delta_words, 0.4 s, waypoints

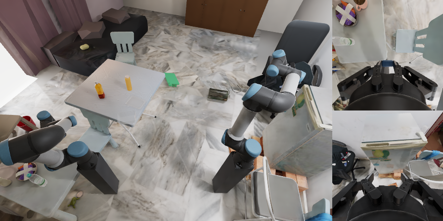R 947 958 1023, 54 82 -19, -34 0 -94, 85. L -842 1250 717, 0 100 0, 41 0 91, 35. Camera 2066, 0 79 62, 100 0 0

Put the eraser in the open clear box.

R right 0 open 1 L right 141 up 38 away 65 cw 17 close 35
